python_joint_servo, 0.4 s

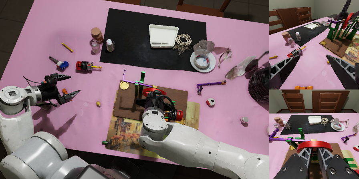R joints 7 -62 -24 -126 121 -8 -67, 405 47 195, 71 29 -65, 37 -93 -2, 9. L joints 122 -79 -152 -123 1 29 -81, 253 396 164, 75 -32 -58, -40 -92 -1, 80. Camera 152 -5 960, 28 17 -95, 53 -85 0
right.servo_j([0.119, -1.091, -0.425, -2.194, 2.106, -0.145, -1.176])
right.gripper.move(0.009)
left.servo_j([2.135, -1.383, -2.654, -2.142, 0.026, 0.506, -1.414])
left.gripper.move(0.080)

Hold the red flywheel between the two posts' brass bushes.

right.servo_j([0.110, -1.093, -0.432, -2.190, 2.097, -0.150, -1.173])
right.gripper.move(0.000)
